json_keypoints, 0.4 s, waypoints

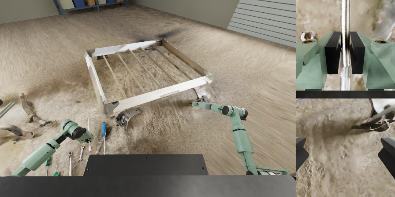R 724 -424 212, 72 2 -69, -2 -100 -5, 75. L 479 431 69, 16 5 -99, 35 -94 1, 11. Base. Camera 105 -1 957, 67 -1 -74, -1 -100 1
{"right": {"points": [637.0, -426.2, 294.9, 724.8, -376.3, 214.5, 722.9, -471.5, 209.8]}, "left": {"points": [460.4, 425.2, 187.5, 484.7, 417.0, 69.2, 474.0, 445.7, 69.0]}, "base": [0.0, 0.0, 0.000]}

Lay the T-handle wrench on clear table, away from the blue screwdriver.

{"right": {"points": [637.0, -426.3, 295.1, 724.8, -376.3, 214.7, 723.0, -471.5, 210.0]}, "left": {"points": [459.7, 425.7, 190.7, 481.6, 422.8, 72.3, 474.6, 441.6, 72.3]}}
